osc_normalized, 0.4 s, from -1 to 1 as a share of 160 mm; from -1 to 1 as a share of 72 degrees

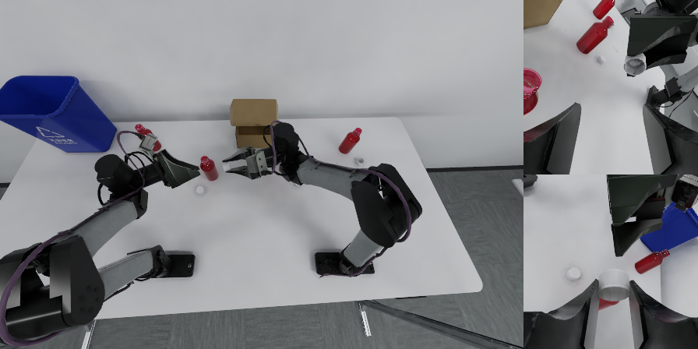R 281 88 216, -29 96 -4, 72 25 65, 30. L 273 194 205, 45 -89 -2, -63 -33 71, 65. Camera -1 1 728, 44 -3 -90, -1 -100 3

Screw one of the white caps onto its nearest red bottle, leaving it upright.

[-0.041, -0.182, -0.022, -0.104, 0.048, -0.058, 0.59, 0.090, 0.313, -0.129, 0.040, -0.054, 0.130, -0.72]
